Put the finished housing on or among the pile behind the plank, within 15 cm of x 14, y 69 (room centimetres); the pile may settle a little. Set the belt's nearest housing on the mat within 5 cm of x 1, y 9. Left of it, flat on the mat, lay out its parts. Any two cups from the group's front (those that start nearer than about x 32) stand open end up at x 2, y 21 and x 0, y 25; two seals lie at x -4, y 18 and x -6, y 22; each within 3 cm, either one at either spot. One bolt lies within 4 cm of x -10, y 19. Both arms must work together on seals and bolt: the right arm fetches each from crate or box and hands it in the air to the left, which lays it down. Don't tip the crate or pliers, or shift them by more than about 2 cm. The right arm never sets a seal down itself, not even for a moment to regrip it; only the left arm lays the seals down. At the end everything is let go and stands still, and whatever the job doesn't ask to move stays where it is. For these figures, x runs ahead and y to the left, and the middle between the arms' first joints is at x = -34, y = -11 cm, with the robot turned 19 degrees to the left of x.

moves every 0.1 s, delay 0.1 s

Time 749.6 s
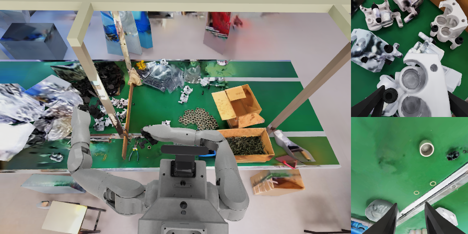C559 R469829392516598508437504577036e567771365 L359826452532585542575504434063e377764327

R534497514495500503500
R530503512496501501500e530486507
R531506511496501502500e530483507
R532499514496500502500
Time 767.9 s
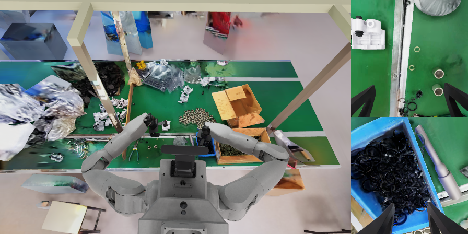C559 R560833396499600500407500536043e645753334 L474822411524597505512502401089e390781327

R510504499 L525497519
R502502499 L525501522499500499500
Re499506497 L530504527
Re499506497 L526499518
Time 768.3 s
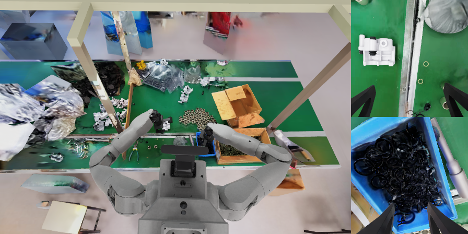C559 R564834396500600500407500536043e648753332 L483823419524597505513502401089e399783335

R499503498 L521502520500501498500
R500502498 L517508522
R500498502 L516512524
R501498502 L519508518
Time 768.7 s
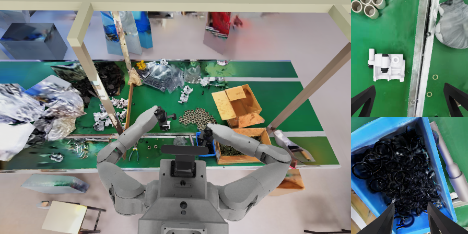C559 R564835395500600500407500536043e647754331 L490826426525597504513500401089e407785341

L515503510
L510502510
L506504511500501499500
L504506511
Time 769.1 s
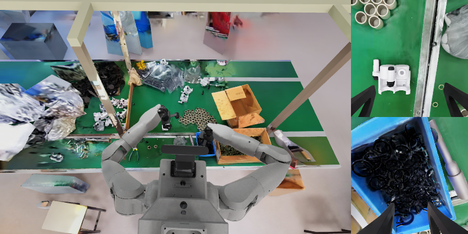C559 R564834396500600500407500536043e647754331 L495828430526596503512500401089e413786344

L506504509
L507503507e512505503
L508502507e512505503
L507502506
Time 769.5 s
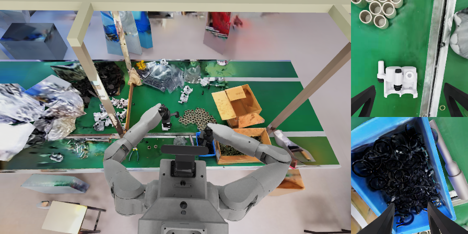C559 R564834396500600500407500536043e647754331 L495831433526597503512500401089e416786346

L507505504
L505503504
L504500502
L504499500
